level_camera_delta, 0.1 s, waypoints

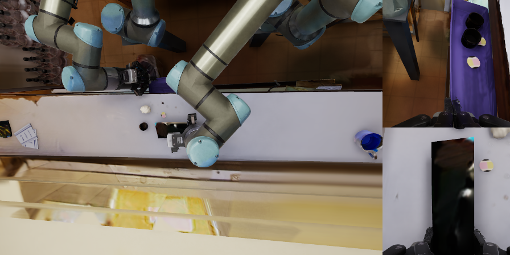R -167 814 -205, -30 95 -6, -8 4 100, 48. L -334 880 -24, 49 87 -3, 11 -9 -99, 3. Camera 1177, -19 95 -23, 98 20 0

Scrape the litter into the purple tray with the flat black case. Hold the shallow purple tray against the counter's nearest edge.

R499515499500500500460 L497500500500500500498
